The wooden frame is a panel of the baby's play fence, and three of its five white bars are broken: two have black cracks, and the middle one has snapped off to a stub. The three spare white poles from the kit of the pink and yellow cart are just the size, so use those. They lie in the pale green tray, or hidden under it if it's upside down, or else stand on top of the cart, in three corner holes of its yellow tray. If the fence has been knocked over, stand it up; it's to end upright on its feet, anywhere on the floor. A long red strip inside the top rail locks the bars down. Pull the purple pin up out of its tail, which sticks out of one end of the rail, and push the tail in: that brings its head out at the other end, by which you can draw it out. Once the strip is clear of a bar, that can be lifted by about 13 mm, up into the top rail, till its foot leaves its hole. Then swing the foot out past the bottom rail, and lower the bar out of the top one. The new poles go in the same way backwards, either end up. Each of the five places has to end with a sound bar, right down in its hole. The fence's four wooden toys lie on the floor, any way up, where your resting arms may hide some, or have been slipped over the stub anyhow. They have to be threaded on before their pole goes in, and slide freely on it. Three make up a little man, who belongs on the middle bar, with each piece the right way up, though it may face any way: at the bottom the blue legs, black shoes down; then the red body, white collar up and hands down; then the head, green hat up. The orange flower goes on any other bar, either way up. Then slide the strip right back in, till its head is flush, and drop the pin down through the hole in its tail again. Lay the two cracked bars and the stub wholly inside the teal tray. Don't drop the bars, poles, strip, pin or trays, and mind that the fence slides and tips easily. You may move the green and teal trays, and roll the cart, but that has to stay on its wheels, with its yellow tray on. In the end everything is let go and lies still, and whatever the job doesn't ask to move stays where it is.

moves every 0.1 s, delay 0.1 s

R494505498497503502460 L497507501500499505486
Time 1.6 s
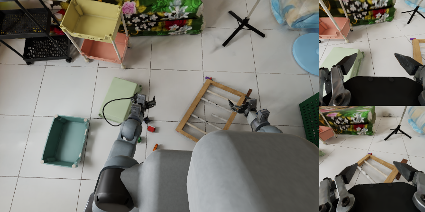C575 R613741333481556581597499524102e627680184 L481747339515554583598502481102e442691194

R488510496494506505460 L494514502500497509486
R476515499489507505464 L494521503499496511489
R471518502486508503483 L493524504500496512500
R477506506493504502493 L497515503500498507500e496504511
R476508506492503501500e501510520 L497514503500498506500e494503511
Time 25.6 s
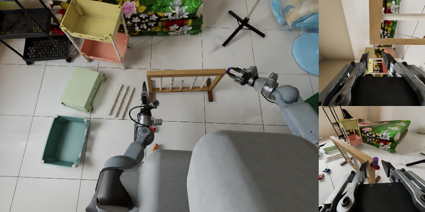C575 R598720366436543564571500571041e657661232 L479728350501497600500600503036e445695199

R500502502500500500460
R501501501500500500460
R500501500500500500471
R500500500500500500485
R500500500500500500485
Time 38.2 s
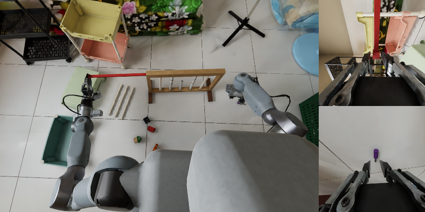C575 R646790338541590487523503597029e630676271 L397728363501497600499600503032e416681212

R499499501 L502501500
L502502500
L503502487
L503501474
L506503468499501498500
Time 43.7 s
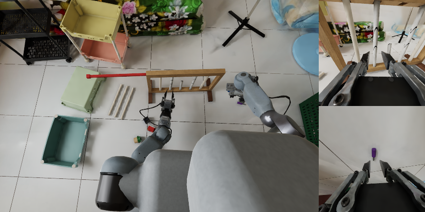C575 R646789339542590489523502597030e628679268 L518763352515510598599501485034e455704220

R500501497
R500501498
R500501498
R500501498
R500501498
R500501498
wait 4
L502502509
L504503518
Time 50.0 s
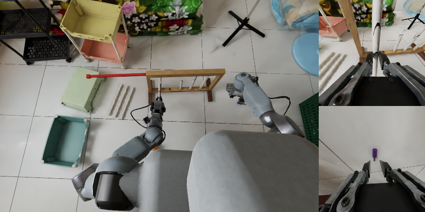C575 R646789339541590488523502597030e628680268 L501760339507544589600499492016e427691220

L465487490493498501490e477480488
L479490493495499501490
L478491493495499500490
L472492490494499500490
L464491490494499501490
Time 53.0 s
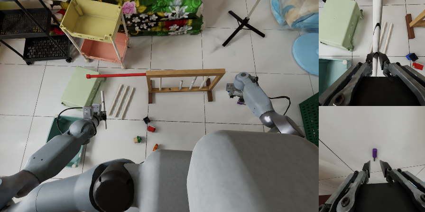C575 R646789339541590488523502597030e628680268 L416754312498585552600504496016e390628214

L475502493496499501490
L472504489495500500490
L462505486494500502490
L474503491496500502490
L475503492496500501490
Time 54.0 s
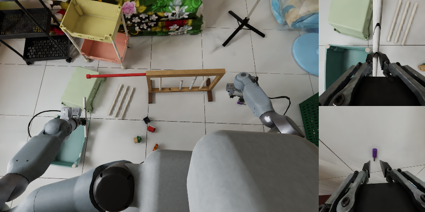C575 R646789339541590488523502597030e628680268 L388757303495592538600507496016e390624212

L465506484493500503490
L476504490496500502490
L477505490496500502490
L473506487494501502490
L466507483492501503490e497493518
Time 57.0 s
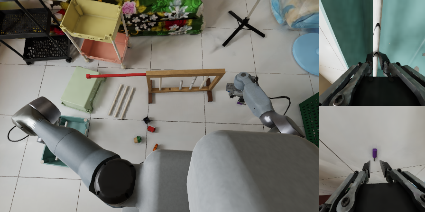C575 R646789339541590488523502597030e628680268 L341787271470595494595529486016e402634280

L502501498
L502501498
L502501498
L502501498
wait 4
L499499501e498498498
L497494502501500499490e495494494
L494488502e491487488
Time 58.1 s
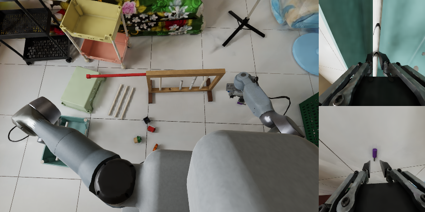C575 R646789339541590488523502597030e628680268 L341787270471595494595528486016e402633279

L492482503501500498490e487481482
L493479504502500497490e484478476
L492477505503500497490e483477469
L493477502503499496490e482478462
L495478502503499496490e483481456
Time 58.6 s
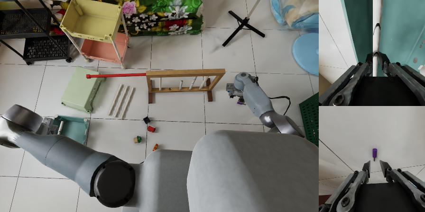C575 R646789339541590488523502597030e628680268 L337777270475597495596524484016e395625267

L497480502504499496490e484485451
L501485502505499496490e487492447
L503489501505500496490e490499445
L506494502505500496490e494507445
L508499505506499497490e498514448
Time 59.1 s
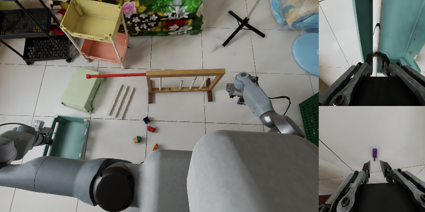C575 R646789339541590488523502597030e628680268 L336770266481598499597518483016e388620242

L511503507506499497490e501520452
L513505507505499497490e504525456
L513507510505499498490e507528463
L513509513505498499490e508529469
L513509513504498499490e509528476
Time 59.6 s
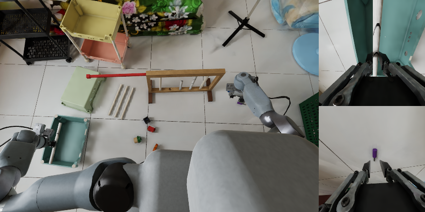C575 R646789339541590488523502597030e628680268 L341772266485599505598516485016e389631220

L512508513504499499490e509525482
L508506511504499499490e507519487
L505503507e505512493
L501501504e502505497
L500500503
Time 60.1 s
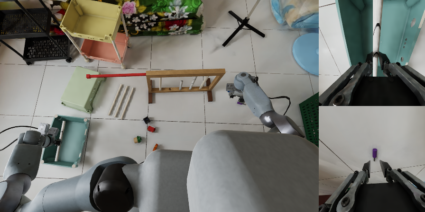C575 R646789339541590488523502597030e628680268 L345776270486599509598515486016e392640213

hold
hold
hold
L498508499498500502490
L496515499497499503490
L496519500497499503490
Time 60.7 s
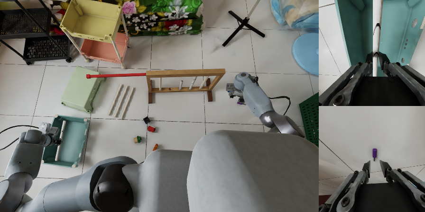C575 R646789339541590488523502597030e628680268 L345778270485598508598516486016e393642214

L495520500496499503490e501514516
L495521500496499504490e501515518
L493519501496499505490
L494518500495499504490
L495518500495498504490
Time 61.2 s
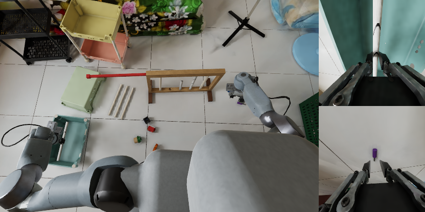C575 R646789339541590488523502597030e628680268 L343787270478598501597522486016e394650220

L496511502498499503490
L497509502498499502490
L495509500497499503490e502507513
L497510501498499502490e502506513
L496506499
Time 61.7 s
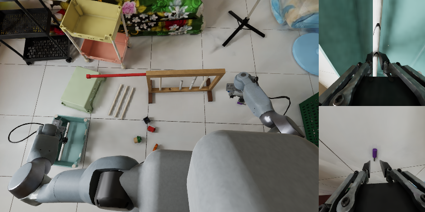C575 R646789339541590488523502597030e628680268 L341794270474596495596526487016e396657225

L496505500499500502490
L499507500
L500508500
L498507500
L499505501e499499508
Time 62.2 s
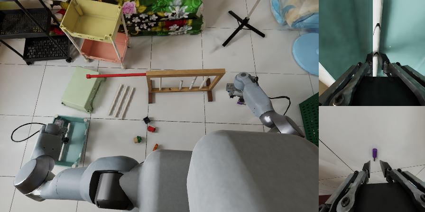C575 R646789339541590488523502597030e628680268 L341797270472596494595527486016e398660228

L500502500e498497506
L496498499
L497499500500500501514
L497499500500500500511
L498499500500500500510
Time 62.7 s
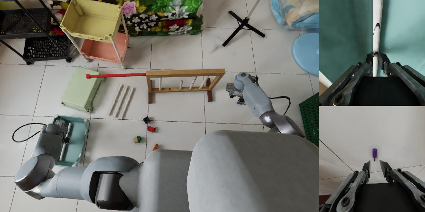C575 R646789339541590488523502597030e628680268 L341798270472596494595527486020e397660230

hold
hold
hold
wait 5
R491498495501501505500 L502489501
R483496490502502510500 L504478502
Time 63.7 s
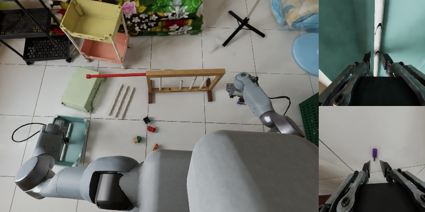C575 R645789338540591488523503597030e629680267 L341797270472596494595527487026e397659230

R475494485502503515500 L503474510501502498508
R468494483503503518500 L505477516502503495508
R480495490502502512500 L503487512502501496506
R484496491501502509500 L503486516503502495500e493483510
R478496490502502511500 L507482522504503492500e493480513
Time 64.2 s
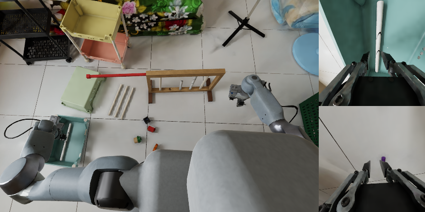C575 R634786332517598490527505596030e636679257 L342787275477597497596522485034e393650229

R477495487502502512500 L501474529504504493500
R486497491501502508500 L502485519503502496500
R484497493501502508500 L506488517503502496500
R478496490501502511500 L515486523504502494500
R476495487501503512500e510496484 L516481530505503493500
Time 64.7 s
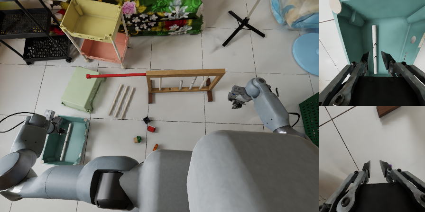C575 R624784328499600492530508595030e639679249 L346779286488599503598513482034e391643233

R485496491501502508500e509495490 L511486522504502495500
R485497491501501507500 L514489520504502496500e497489506
R475497489501502510500 L522490522505502495500e497487505
R473495487501503512500 L525488525505504494500
R483496492500502508500 L518492516503503496500
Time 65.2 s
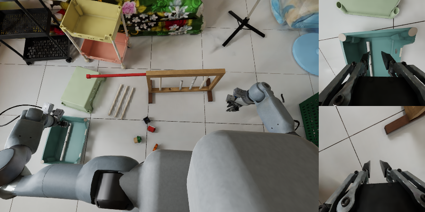C575 R612781323480598494532512594030e642679243 L354772298498599512598505479034e389637235

R483497492500503507500 L520494517504502497500
R474495491501504511500e504499488 L526494520505502496500
R470495487501503512500e504499486 L531494521505502495500
R483497490500502507500 L520495514503501497500
R479497492500502508500 L522497514503502498500
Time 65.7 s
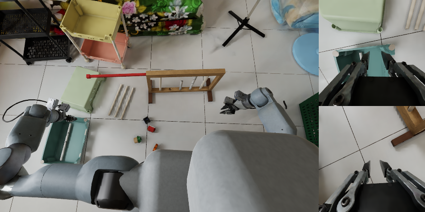C575 R601779319463593497535517592030e643679236 L366769307505598519597499476034e389635235

R472495493500504510500 L527498516504502498500
R467495490500504512500 L535498519505502496500
R476497492500502508500 L524498512504501497500
R477496493500503508500 L524500512504501498500e500497502
R469493494500504511500 L528501513503502498500
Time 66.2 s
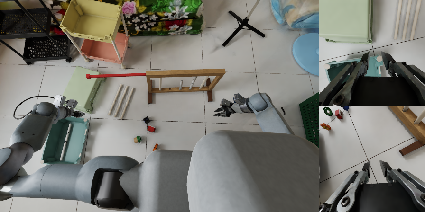C575 R589776315449586499537522590030e642681231 L378768314510596526596497474034e389635235

R465494491499504512500 L536501517504502497500
R476497494500503508500 L525501512503501498500
R475496495500503508500 L527502511503501498500
R468494495499504510500e493506493 L529502515504501499500
R462494494499504512500 L538503517504501498500
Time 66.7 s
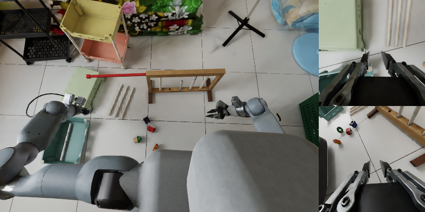C575 R575773313435576503538529588030e638685226 L391769320512594531596497471034e389637235

R475497494499503508500 L527502512503500498500
R474497495499503508500 L526502513503501498500
R469494499499504510500 L528504515504501499500e503512502
R461493497498505512500 L537505516504501499500e504515503
R476497497498504508500 L527504510
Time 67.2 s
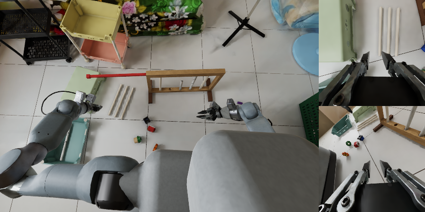C575 R559769311423563506537537585030e633689223 L405771327514592537595497470034e391643234

R477498498498504508500 L527505511502500499500
R470495502498505510500 L528507514503500500500
R462495500498505512500 L537508515504501498500
R475497500499503508500 L525505511503501499500
R477498501498503507500 L524506512502500500500e505511508
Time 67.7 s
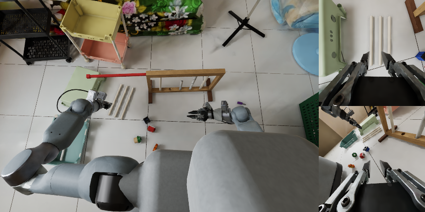C575 R544766311414549511536546581030e625695221 L419774333516590541595498469034e394652235

R470495504497505510500 L527508516503500501500e507516510
R463494504497505512500 L537509517503501499500
R476498502498503508500 L526507511
R477498504498504507500 L522507513502500500500
R473496507497505509500 L521510517502499502500
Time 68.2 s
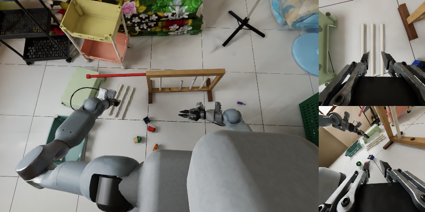C575 R531763314408536515534554578030e616699221 L432778340515588545595499469034e398660238

R470495506497504510500 L526511515502500501500e511517514
R478497505498503508500 L520508513e507510514
R487498505499502504500 L511505509
R489499504499502503500 L510505508501499500500
R489498505499502504500 L507506507
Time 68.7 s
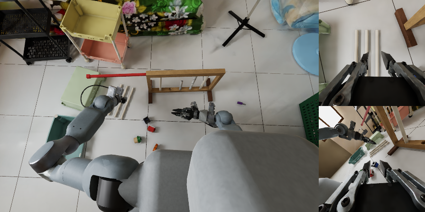C575 R520760316405525519530560574030e608702222 L441782346514587547595502470034e402667243

R488498505499501504500 L510506506e503503510
R491499504499501503500 L506504506e501499512
R492498503499501503500 L505503506501500501500
R492499502499501503500e501500504 L503503506
R492499503e502499505 L507504505
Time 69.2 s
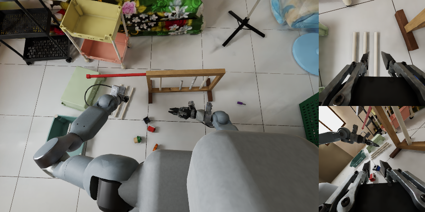C575 R515759318404519521528563573030e604703223 L444784348513587548596502471034e404668246

R493501501499501501500 L506503506
R495500501 L503502504e500497509
R496501500 L501501502e498495508
R499502499 L498500501
hold
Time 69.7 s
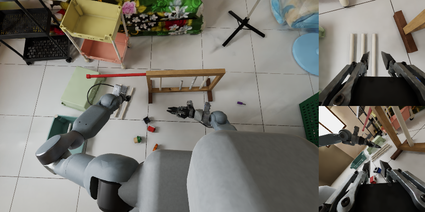C575 R513759319404517522528564572030e604704224 L446785350513586549596502471034e404669248

hold
hold
hold
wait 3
L500511503500500501500
L500521506
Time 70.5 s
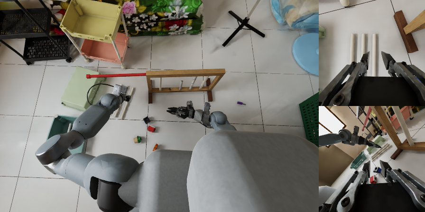C575 R513759318404517522528564572030e604704224 L446786350512586549596503471034e405669249

L503517503
L500515503500501500500
L500515505
L501517503
L501510502
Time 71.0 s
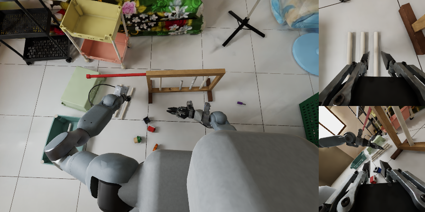C575 R513759318404517522528564572030e604704224 L446794353512586549595504470034e409674252

L501508502e502500507
L503508502e503500508
L502509501
L502506501
L503505501
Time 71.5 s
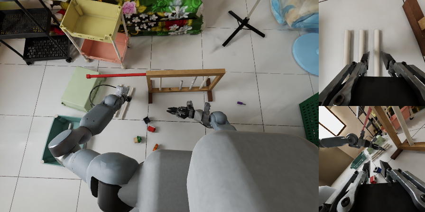C575 R513759318404517522528564572030e604704224 L446798354512586549595504470034e411675255

L503506501
L503508501
L503507501
L502503501500500500467
L503501500500500500467
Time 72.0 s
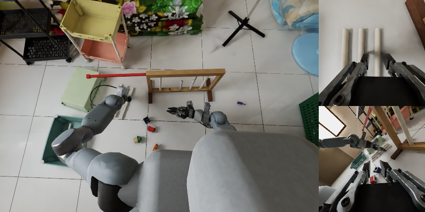C575 R513759318404517522528564572030e604704224 L446801354512586549595504470029e412676256

L502501499500500500477
L503501499500501499486
L503501499500501499486
L502501499500500500486
hold
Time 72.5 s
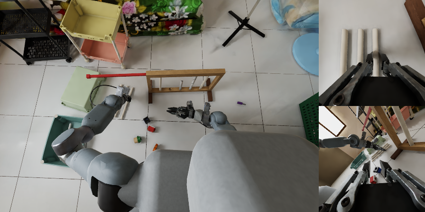C575 R513759318404517522528564572030e604704224 L446801355512586549595503470015e413676256

L502501499
L503501498
L503501498
L503501498
L503501499
L503501499
L503501499
L503501499
L503501499
L502501498
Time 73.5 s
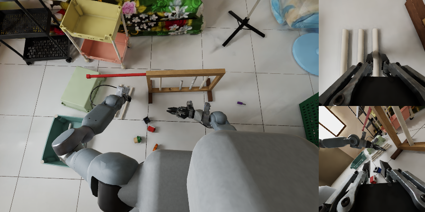C575 R513759318404517522528564572030e604704224 L446801355512586549595504470015e412676255

L501501498
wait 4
L501488498
L502475498
L505468499502501498490
L510468496503503496490
L518472485505505494490
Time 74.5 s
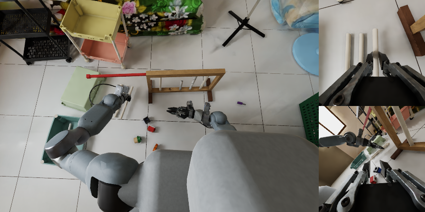C575 R513759318404517522528564572030e604704224 L448792353514586550595502469015e408672252

L525471481508507491490
L534469474509508489490
L538465472511508488490
L543463475512508487490
L545464477513508488490
